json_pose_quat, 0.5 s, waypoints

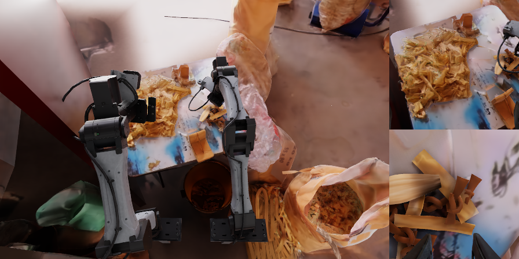R 531 -96 88, 22 3 -98, 77 -62 15, 33. L 307 178 399, 77 -7 -63, -10 -100 -1, 98. Camera -101 0 974, 48 1 -88, 1 -100 0
{"right": {"position": [0.531, -0.096, 0.088], "rotation": [0.035, 0.895, 0.432, 0.104], "gripper": 0.033}, "left": {"position": [0.307, 0.178, 0.399], "rotation": [0.018, 0.902, -0.046, 0.429], "gripper": 0.098}}

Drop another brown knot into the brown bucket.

{"right": {"position": [0.538, -0.101, 0.071], "rotation": [-0.005, 0.963, 0.252, 0.098], "gripper": 0.034}, "left": {"rotation": [0.019, 0.902, -0.046, 0.430]}}
